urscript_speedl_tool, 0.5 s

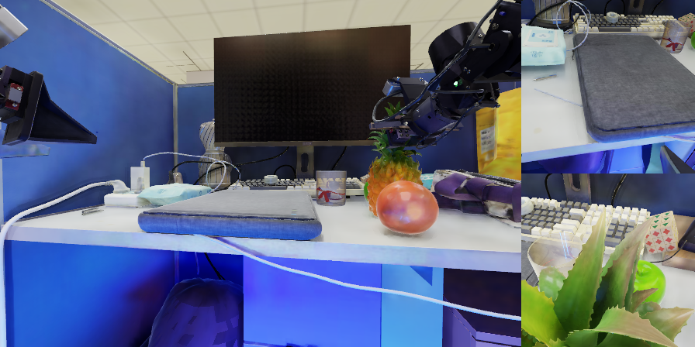R 267 -47 492, -12 33 94, 99 1 12, 21. L -229 -28 272, 41 21 89, 91 -12 -39, 88. Camera 99, 0 2 100, 100 0 0

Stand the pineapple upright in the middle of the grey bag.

speedl(in_tool([-0.007, 0.000, 0.003, 0.00, 0.00, 0.00]), a=5) # right
rq_move(199) # right
speedl(in_tool([0.000, 0.000, 0.000, 0.00, 0.00, 0.00]), a=5) # left
rq_move(0) # left
